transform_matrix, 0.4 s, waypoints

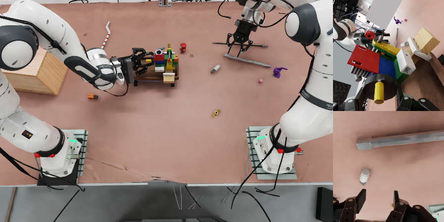R 486 -380 96, -59 28 -76, -46 -89 3, 51. L 417 74 160, 39 -90 -22, -50 -1 -86, 56. Camera -225 8 1027, 37 -1 -93, -2 -100 0
right matrix: 0.662 -0.462 -0.590 0.486 -0.367 -0.886 0.282 -0.380 -0.653 0.030 -0.757 0.096; gripper: 0.051
left matrix: -0.772 -0.503 0.388 0.417 -0.445 -0.009 -0.896 0.074 0.454 -0.864 -0.217 0.160; gripper: 0.056

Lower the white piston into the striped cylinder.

right matrix: 0.529 -0.677 -0.512 0.492 -0.484 -0.736 0.473 -0.349 -0.697 -0.003 -0.717 0.068; gripper: 0.052
left matrix: -0.772 -0.503 0.389 0.417 -0.444 -0.010 -0.896 0.074 0.454 -0.864 -0.215 0.160; gripper: 0.016
